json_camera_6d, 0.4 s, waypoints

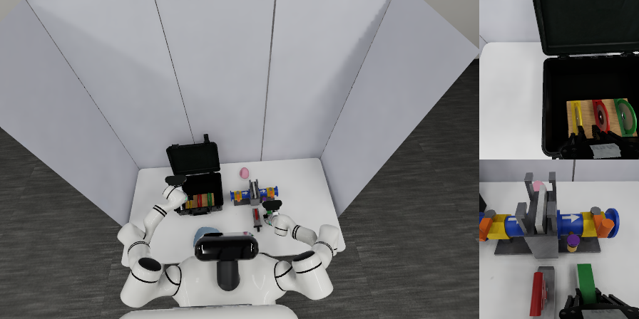R 170 312 1397, -4 7 100, 99 -10 4, 25. L -286 216 1340, -4 22 98, 99 -12 6, 19. Camera 1376, -2 -56 -83
{"right": {"position": [0.170, 0.312, 1.397], "rotation": [-0.101, -0.993, 0.064, 0.994, -0.099, 0.043], "gripper": 0.025}, "left": {"position": [-0.286, 0.216, 1.340], "rotation": [-0.132, -0.969, 0.210, 0.991, -0.121, 0.063], "gripper": 0.019}}

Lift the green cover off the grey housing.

{"right": {"position": [0.170, 0.316, 1.402], "rotation": [-0.100, -0.993, 0.063, 0.994, -0.097, 0.047], "gripper": 0.000}, "left": {"position": [-0.286, 0.216, 1.340], "rotation": [-0.131, -0.969, 0.210, 0.991, -0.121, 0.061], "gripper": 0.020}}
